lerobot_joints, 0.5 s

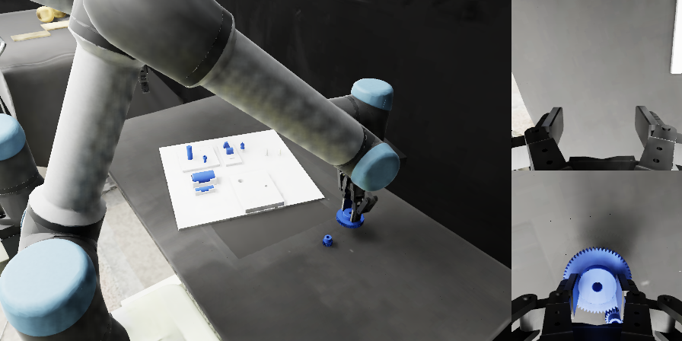R joints -196 -64 104 -129 -90 3, 601 -280 70, 0 0 -100, -32 -95 0, 31. L joints -172 -89 118 -120 -90 27, 430 446 169, 1 0 -100, -31 -95 0, 60. Camera 19 -702 660, 49 66 -57, 81 -59 0
{"right_j1.pos": -195.6, "right_j2.pos": -64.2, "right_j3.pos": 103.7, "right_j4.pos": -129.5, "right_j5.pos": -90.0, "right_j6.pos": 2.8, "right_grip.pos": 37, "left_j1.pos": -171.7, "left_j2.pos": -88.6, "left_j3.pos": 118.0, "left_j4.pos": -119.8, "left_j5.pos": -90.3, "left_j6.pos": 26.7, "left_grip.pos": 70}

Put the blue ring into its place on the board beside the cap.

{"right_j1.pos": -187.1, "right_j2.pos": -60.4, "right_j3.pos": 97.3, "right_j4.pos": -127.0, "right_j5.pos": -90.1, "right_j6.pos": 11.4, "right_grip.pos": 0, "left_j1.pos": -171.7, "left_j2.pos": -88.6, "left_j3.pos": 118.0, "left_j4.pos": -119.8, "left_j5.pos": -90.3, "left_j6.pos": 26.7, "left_grip.pos": 70}
